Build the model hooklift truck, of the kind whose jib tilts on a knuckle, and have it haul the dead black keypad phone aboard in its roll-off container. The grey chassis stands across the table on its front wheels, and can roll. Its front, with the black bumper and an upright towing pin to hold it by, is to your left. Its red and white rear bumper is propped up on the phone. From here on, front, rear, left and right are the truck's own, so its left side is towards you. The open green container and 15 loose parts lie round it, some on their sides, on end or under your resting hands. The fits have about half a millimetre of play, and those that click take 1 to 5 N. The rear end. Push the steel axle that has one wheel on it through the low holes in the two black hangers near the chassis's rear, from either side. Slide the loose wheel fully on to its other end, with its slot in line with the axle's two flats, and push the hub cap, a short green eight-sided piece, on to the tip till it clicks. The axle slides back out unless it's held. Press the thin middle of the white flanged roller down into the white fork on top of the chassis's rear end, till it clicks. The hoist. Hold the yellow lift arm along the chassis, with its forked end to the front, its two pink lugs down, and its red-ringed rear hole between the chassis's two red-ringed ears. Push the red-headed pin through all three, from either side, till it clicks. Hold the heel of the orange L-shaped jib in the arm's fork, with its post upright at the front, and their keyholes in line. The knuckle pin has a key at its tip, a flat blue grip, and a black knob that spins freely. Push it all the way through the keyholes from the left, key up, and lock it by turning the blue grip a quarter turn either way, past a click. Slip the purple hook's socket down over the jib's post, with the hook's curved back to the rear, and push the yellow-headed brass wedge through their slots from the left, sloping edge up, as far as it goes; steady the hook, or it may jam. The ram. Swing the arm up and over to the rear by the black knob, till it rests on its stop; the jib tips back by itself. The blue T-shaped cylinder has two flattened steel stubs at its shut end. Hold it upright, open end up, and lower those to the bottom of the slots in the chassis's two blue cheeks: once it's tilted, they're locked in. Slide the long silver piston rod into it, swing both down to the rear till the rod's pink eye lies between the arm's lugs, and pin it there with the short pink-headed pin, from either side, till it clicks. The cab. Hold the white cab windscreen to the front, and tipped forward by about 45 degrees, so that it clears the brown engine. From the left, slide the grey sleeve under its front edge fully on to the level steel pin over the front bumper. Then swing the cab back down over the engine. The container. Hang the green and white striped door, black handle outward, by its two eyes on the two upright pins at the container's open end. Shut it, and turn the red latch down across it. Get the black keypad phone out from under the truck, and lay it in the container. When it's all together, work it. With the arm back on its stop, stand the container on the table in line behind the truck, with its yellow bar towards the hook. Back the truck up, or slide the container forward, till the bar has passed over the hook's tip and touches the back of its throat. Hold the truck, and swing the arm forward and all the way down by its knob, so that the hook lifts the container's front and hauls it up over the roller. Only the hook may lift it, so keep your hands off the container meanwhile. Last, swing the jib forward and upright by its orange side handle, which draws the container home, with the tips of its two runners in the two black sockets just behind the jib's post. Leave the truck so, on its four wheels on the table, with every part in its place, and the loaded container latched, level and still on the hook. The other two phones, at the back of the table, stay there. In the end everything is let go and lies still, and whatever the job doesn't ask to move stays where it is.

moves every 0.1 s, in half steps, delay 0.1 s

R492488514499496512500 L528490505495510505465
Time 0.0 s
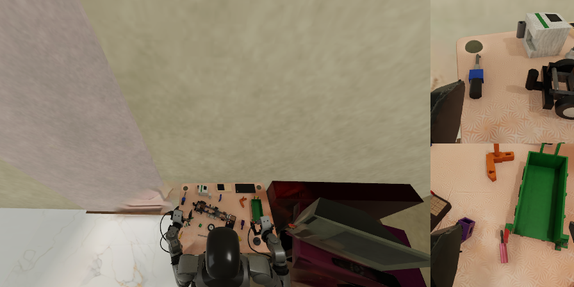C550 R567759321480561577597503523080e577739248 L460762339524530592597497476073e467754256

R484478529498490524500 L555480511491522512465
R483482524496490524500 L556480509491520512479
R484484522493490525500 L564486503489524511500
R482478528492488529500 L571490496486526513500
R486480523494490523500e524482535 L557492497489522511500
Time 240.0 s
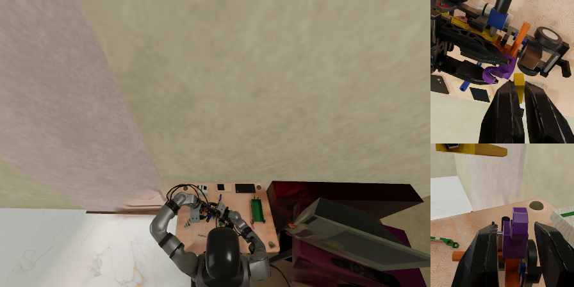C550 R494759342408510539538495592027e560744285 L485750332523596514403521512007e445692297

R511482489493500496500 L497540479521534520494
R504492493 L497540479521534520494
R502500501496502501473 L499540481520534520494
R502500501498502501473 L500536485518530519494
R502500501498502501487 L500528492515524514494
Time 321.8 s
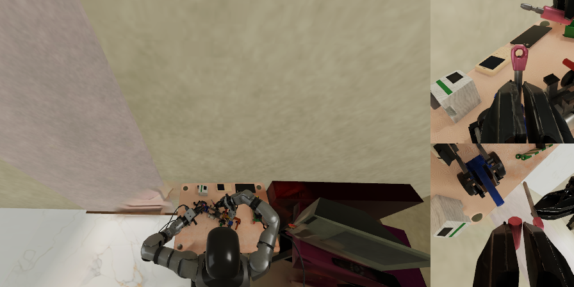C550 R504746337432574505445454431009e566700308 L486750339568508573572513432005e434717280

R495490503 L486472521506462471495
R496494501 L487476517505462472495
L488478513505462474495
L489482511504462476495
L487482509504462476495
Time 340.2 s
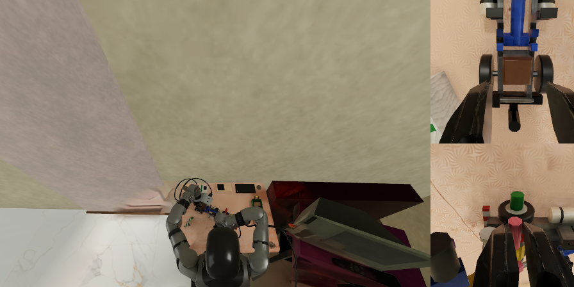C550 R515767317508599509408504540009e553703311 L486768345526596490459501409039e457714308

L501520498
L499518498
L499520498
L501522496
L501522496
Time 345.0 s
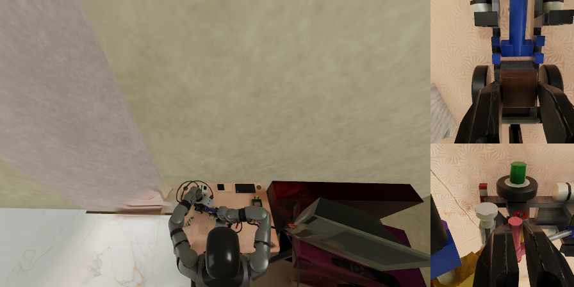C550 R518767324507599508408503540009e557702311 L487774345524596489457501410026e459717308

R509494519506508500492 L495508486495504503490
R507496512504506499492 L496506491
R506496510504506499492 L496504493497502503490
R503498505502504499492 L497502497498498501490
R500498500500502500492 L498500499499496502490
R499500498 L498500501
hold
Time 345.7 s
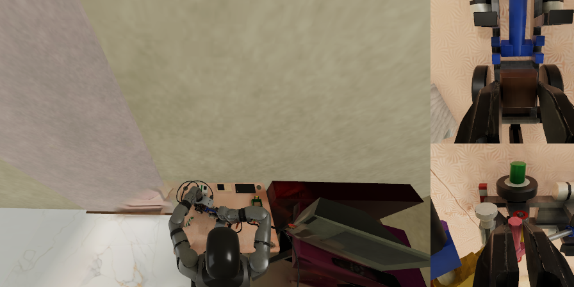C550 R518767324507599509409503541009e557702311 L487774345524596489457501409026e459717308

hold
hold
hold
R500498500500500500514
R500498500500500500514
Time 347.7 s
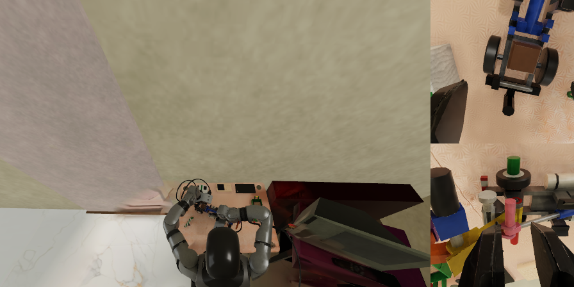C550 R517759324507599509409503541021e558697310 L484765348521598506488508401076e453711306

L507486512514458495500
Re496490499 L505488512514456493500
Re496488499 L505490512514456493500
L503490511515456492500
R502504499 L503488513515458492500
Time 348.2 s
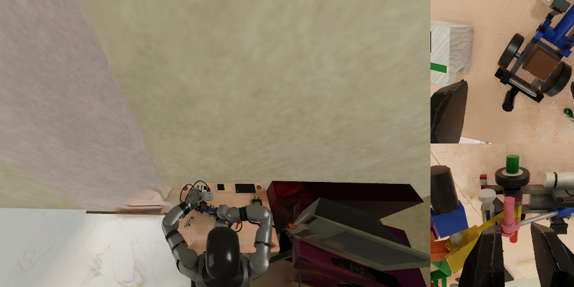C550 R517759324507599510409503541021e557696310 L485764351519596523521519404076e452713305

L505490512515460490500
L505490514515458490500
L503490513516458488500
L502488515516460486500
L500488515516460486500
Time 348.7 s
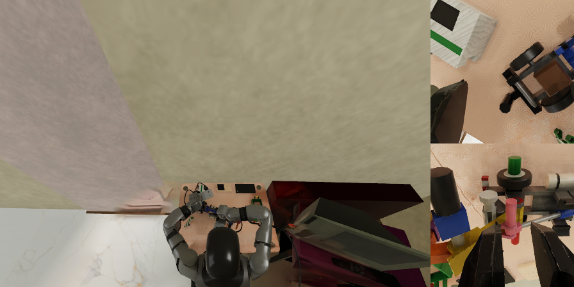C550 R517759324508599509409503542021e557696310 L485764353516592536547525415076e453719304

L502488515519460484500
L500488515519460484500
L498488516519462482500
L495486517519462482500
L493488519521462483500
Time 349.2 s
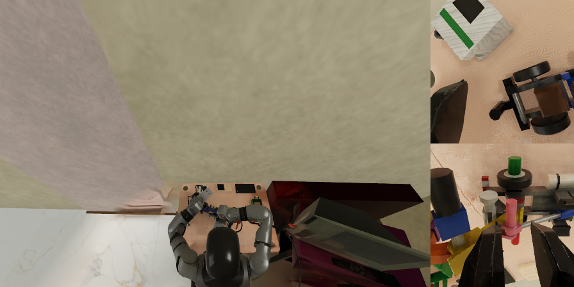C550 R517759324507599509409503542021e557696310 L486764355513584552574527438076e458730301

L493490519521462483500
L499494512518464478500
L501494513519466476500
L499494512521466477500
L496494515523466477500
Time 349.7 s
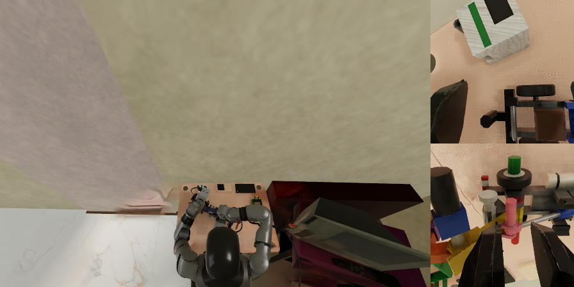C550 R517759324507599509409503542021e557696310 L486766357511576564591518463076e464740296

L493494519524466480500
L493494519524468480500
L496496515523470477500e511528468
L497498518523472477500e507524467
L507500519523476475500
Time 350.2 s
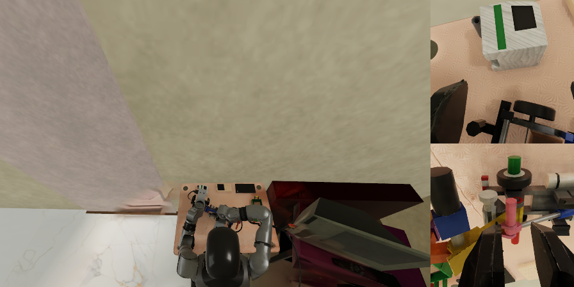C550 R517759324507599509409503542021e557696310 L484767360504564576599506489076e468747290

L509502521515486483500
L506498522510494492500
L503496521
L505496518
L508498517
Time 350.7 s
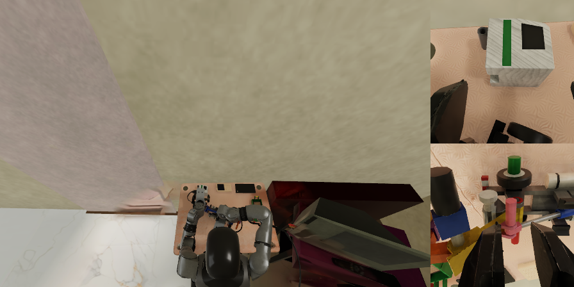C550 R517759324507599509409503542021e557696310 L484768365503561580600501496076e469747289

L508498515
L508498515
L510496509
L509496505
L508496500
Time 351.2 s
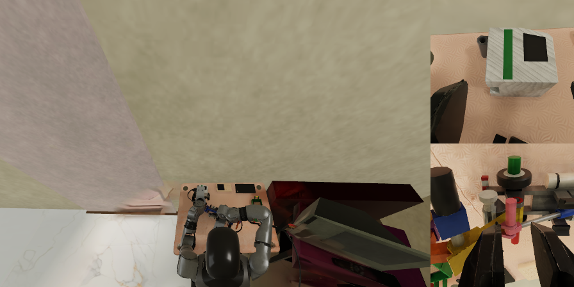C550 R517759324507599509409503542021e557696310 L484768367503561579600501496076e469746291

L510494501
L510494501
L508494500
L508494500
L506494502
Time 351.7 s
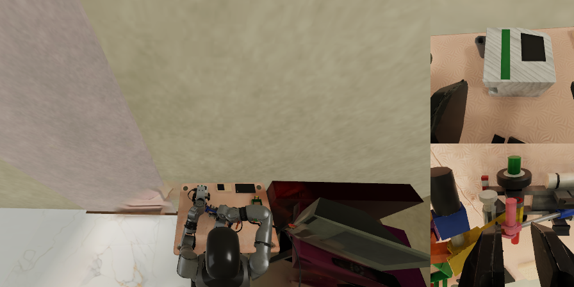C550 R517759324507599509409503542021e557696310 L485768367504560580600501495076e469746291

hold
hold
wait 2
L502510515
L501518527
L500526531
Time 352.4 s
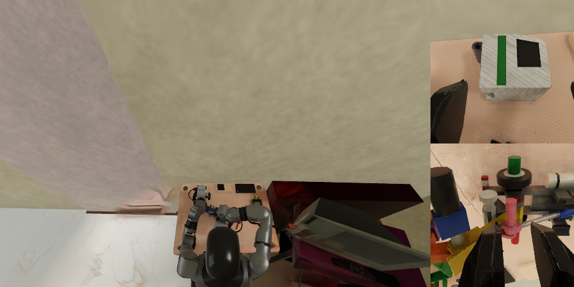C550 R517759324507599509409503542021e557696310 L486768370504559581600501494076e470746292

L498528524
L496522515
L498516514
L501514513
L499514512
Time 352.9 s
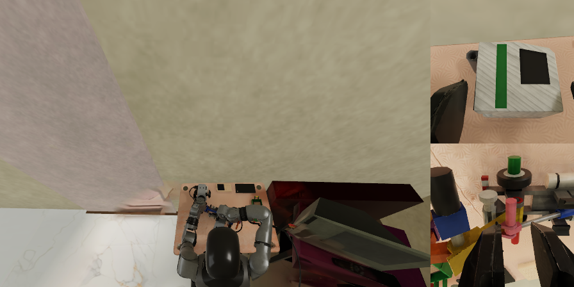C550 R517759324507599509409503542021e557696310 L486772374504559580600501494076e471744295

L499514512
L498512514
L499512510
L499508504
L499504502
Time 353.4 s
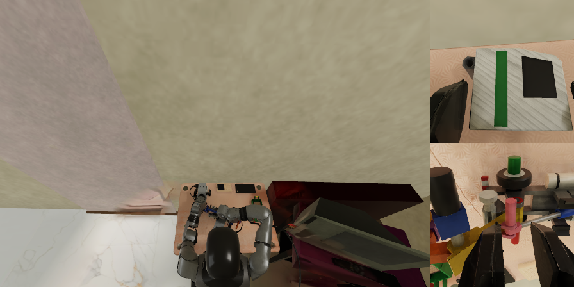C550 R517759324507599509409503542021e557696310 L486774376504560580600501494076e472742297

hold
hold
hold
hold
L500500500501500498460
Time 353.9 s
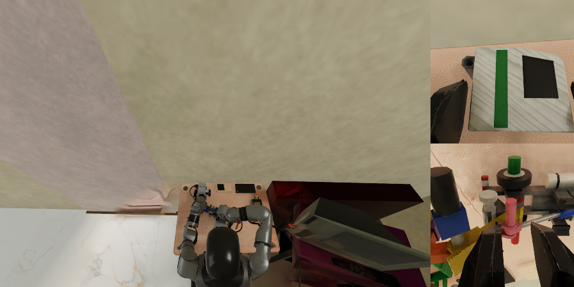C550 R517759324507599509409503542021e557696310 L486774376504560580600501494069e472742297

L500500500501500498460
L500500500501500498460
L498500499500500500460
L498500499500498500460
L498500499500498500460
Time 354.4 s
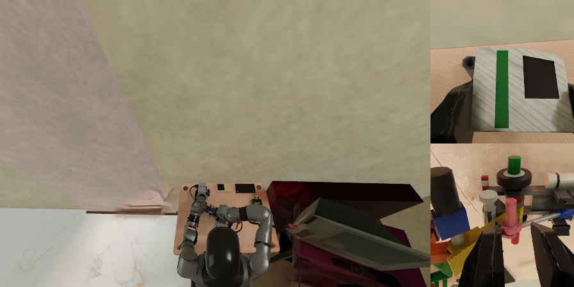C550 R517759324507599509409503542021e557696310 L486774376504560580600501494061e471742297

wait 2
L497474497501502498490
L495448495
L470430480505512497490
L449426468507520496490
L438434462512530495490
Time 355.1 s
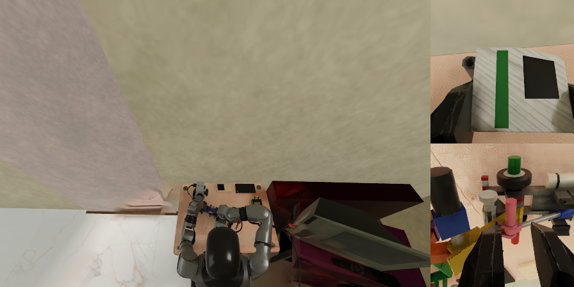C550 R517759324507599509409503542021e557696310 L477764372509558581599502488061e464741294

L452444464510536492490
L477464479506526493490
L478470484506526493490
L470474480508532494490
L452482479507534498490
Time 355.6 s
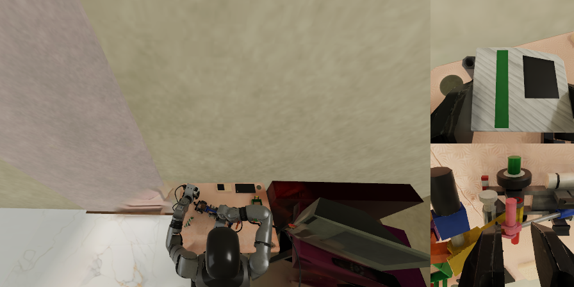C550 R517759324507599509409503542021e557696310 L468759366526555579595501468061e451738289

L466492480505538497490
L467510483502536501490
L463520484501536504490
L470528488498532506490
L475532491496526507490
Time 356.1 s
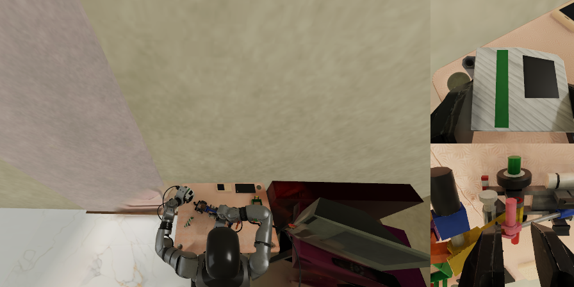C550 R517759324507599509409503542021e557696310 L463762362549555568581500442061e443733285

L481526495497522505490
L480514499499512504490
L485512502499506504490
L491512504499504502490
L492512506499502502490
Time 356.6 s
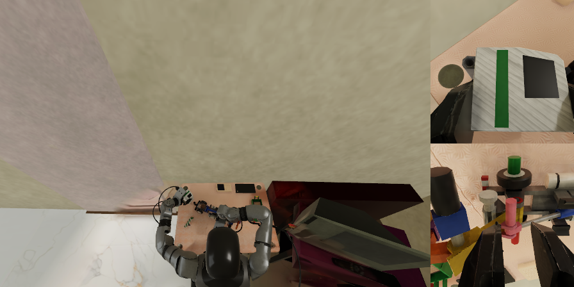C550 R517759324507599509409503542021e557696310 L463767361556558559573500431061e444732288

L490512506499502502490
L492510506499502502490
L492510506499504502490
L491506504
L489502503
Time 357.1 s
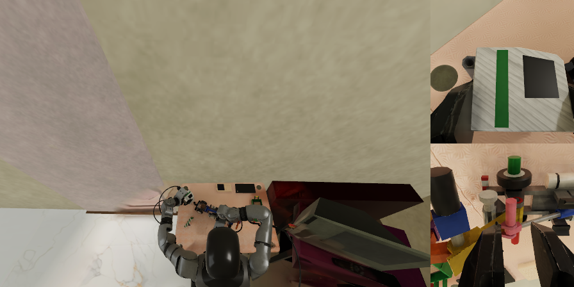C550 R517759324507599509409503542021e557696310 L463770361557559556570500428061e446732290

L489498503
L489496503
L491494504
L491492504
L491494504
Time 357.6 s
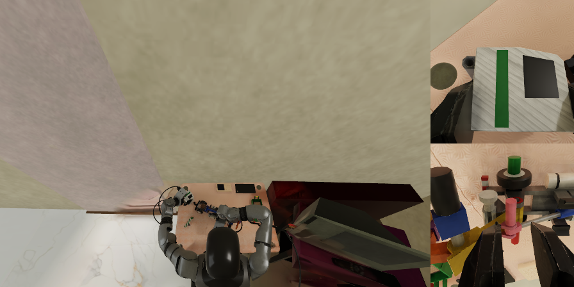C550 R517759324507599509409503542021e557696310 L463770361557560556570501428061e446732291

L493494504
L495496505
L498498501
hold
hold
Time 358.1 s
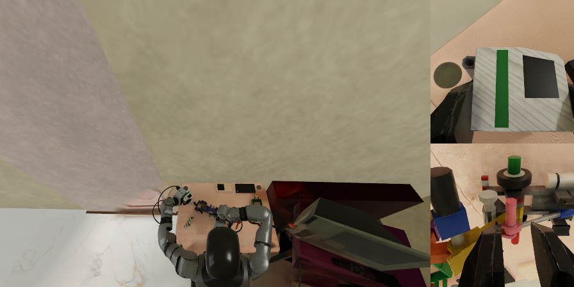C550 R517759324507599509409503542021e556696311 L462770362557559557571501429061e446732291

hold
R492510485507502489485 L500508500
R483518471514502479485 L500518500
R481540464517504474493 L500526500
R489554470522508473500 L502526499
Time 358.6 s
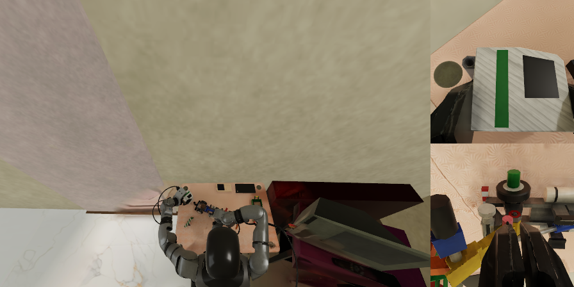C550 R514763319517598514409510541004e548699311 L462772362556559558571501430061e447732291

R494568478519508476500 L502518501
R498572485518510478500 L502510499
R502550499514508487500 L502506499
R506540510510506492500 L504504499498502501514
R508540515507504496500 L504504499498502501512
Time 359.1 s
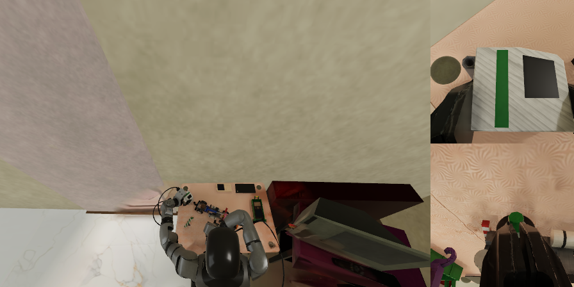C550 R512776314531593523413518545004e533708309 L462773362557559558571501429067e448733292

R508538515 L505506497498502501510
R511528522 L501508496
R511516522 L498488493
R511508520502500499500 L492470490
R512504518 L495450488501506504500
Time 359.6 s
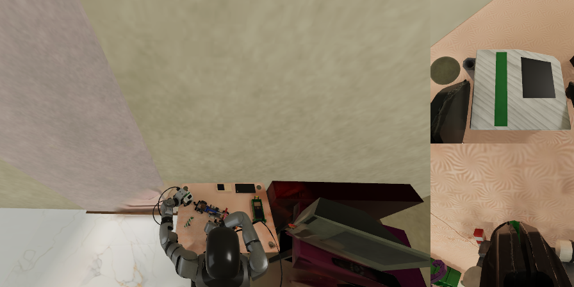C550 R513780317531592524413518546004e533711309 L461772361556561556570502429072e447731292

R512502518502502499500 L500438494502512507500
R509502513 L503452497504522516500
R508502510 L507472498503526519500
R508500510 L505488497503530526500
R508500510 L497492497502530530500
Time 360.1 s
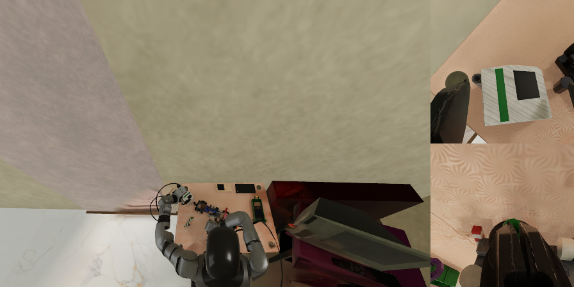C550 R513781318531592524413518546004e534711309 L462762360558566549557511418072e444727292

R500498492502500499500 L495494497504530532500
R492496475500500500500 L495496497504530532500
R488478468 L497498497502528530500
R484466469 L496498499502524523500
R486462474 L496500499501518519500
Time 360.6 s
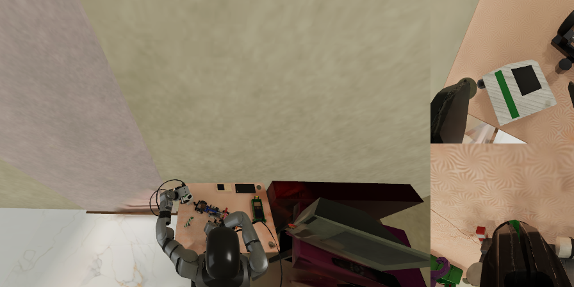C550 R512777316531592525413517546004e533710309 L462761360552576538533523409072e445723296

R492472475 L498500499501512513500
R497486481 L500500500503518519500
R499496487 L500498500503524526500
R500502492 L500498500504530530500
R500502492e492492498 L500500500502530532500
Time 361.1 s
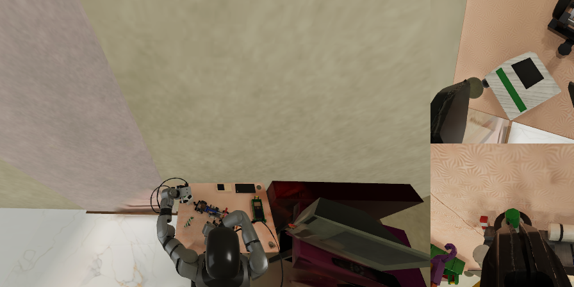C550 R510773314531592525413516546004e531707309 L462760360544584532510530405072e446721298

R500502492e490492497 L500502500502530532500
R502502492 L501502498504528532500
R503504495 L499504498503528534500
R501502496 L500502500503528534500
L501500502503528534500
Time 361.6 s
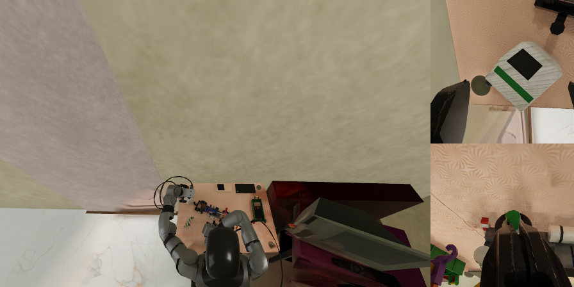C550 R510773313531592524413517546004e530706309 L462761359528593525482531407072e448718301

L502502501503528534500
L502502501503528536500
L501502502503528536500
L501504504503526536500
L501504504503526536500
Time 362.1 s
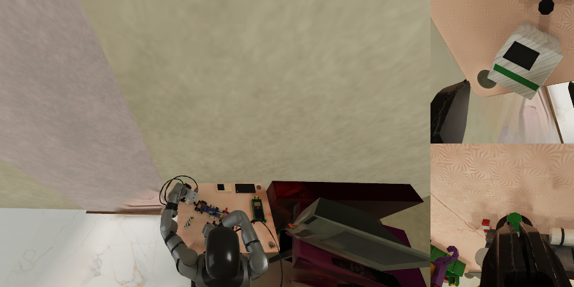C550 R510774313531592524413518546004e530706309 L462762359508597523455524414072e450717303

L501504502503524536500
L501504504503524536500
L501506504503524536500
L500504506503522536500
L499506504502520538500
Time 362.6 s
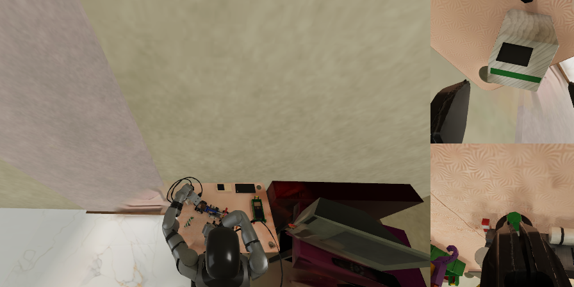C550 R510774313531592524413518546004e530706309 L462764359486596524435509425072e452716305

L498508506502520538500
L498504506503512526500
L498498506503506513500
L500494506
L500494506
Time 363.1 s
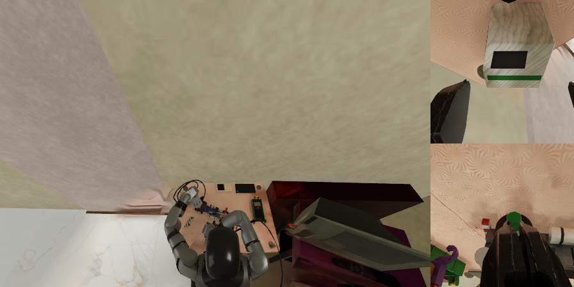C550 R510774313531592524413518546004e530706309 L462766359475593526428500430072e454717306

L502494507
L500494506
L499496504
L499496504
hold
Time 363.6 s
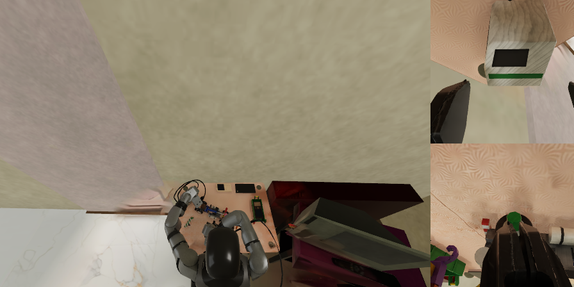C550 R510774313531592524413518546004e530706309 L462765359474593526428500430072e454717306

hold
hold
hold
L497518505
L493530511502500499500
L487536511
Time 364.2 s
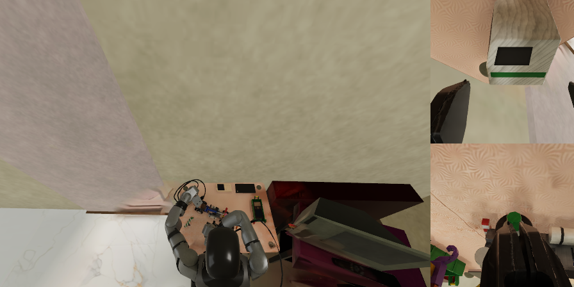C550 R510774313531592524413518546004e530706309 L462768361475593528428502430072e456717306

L484536506
L487528503
L487524501
L490522499
L490522499
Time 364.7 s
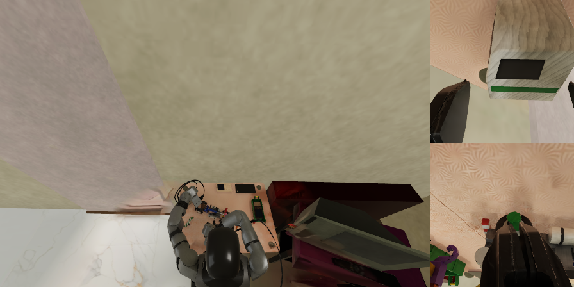C550 R510774313531592524413518546004e530706309 L460772363476593528429502430072e458719307

L489522501
L489522501
L490516499
L492508500
L494504498
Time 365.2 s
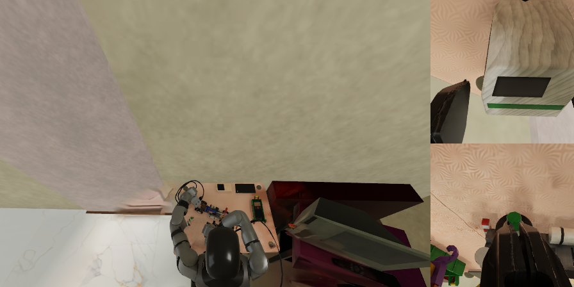C550 R510774313531592524413518546004e530706309 L459775363476593527429502430072e460720308

L494502498
L496502499
L496502499
L496502499
hold
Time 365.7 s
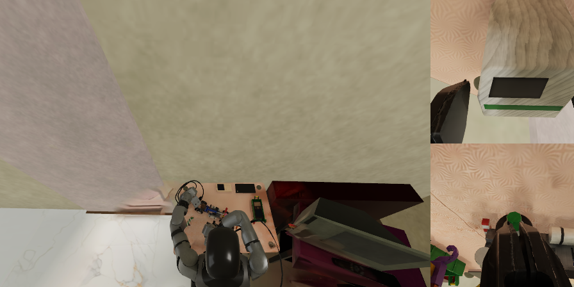C550 R510774313531592524413518546004e530706309 L459776363475593527429501430072e460719308

hold
hold
R483500526509496505540 L500500500500500500460
R464502550518492509540 L500500500500500500460
R457502561522490510540 L500500500500500500460
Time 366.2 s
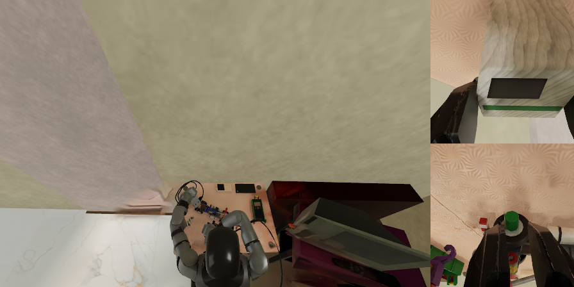C550 R507774317528591529411513544042e529707308 L459776363474593527428501430056e460719308

R453500568526490511528 L500500500501500498460
R452500572528488512516 L502500501501502498460
R464498559522492510506 L500500500501500498460
R482498537513496506500 L501472502501498496490
R494500515 L501444504503494495490
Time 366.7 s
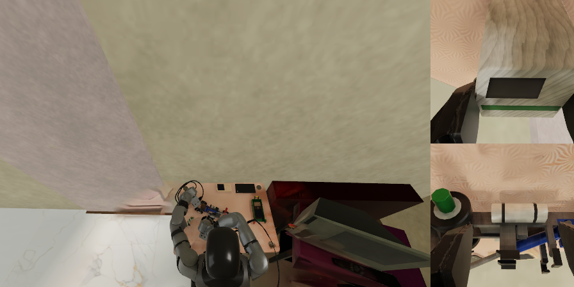C550 R500774327521588543409502540064e526708307 L458773363474593527429501430056e459719307

R496500507 L508442510510484486490
R499500504 L516454517518476478490
R499500504 L517468515522472473490
R499500504 L513474512520470470490
R501500504 L514474508521470468490
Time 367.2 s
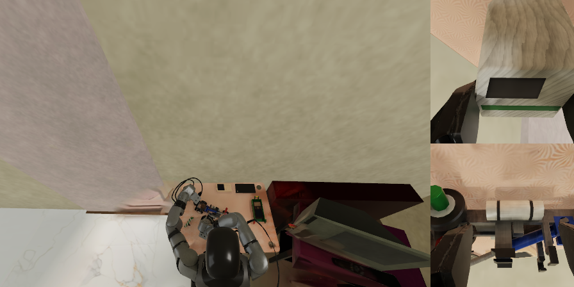C550 R499774327520588544408501540064e526708307 L459766365482592534444519420056e454718305

L514472508521468466490
L512472508521468466490
L514472508522468465490
L513474506520468464490
L511474505520470464490
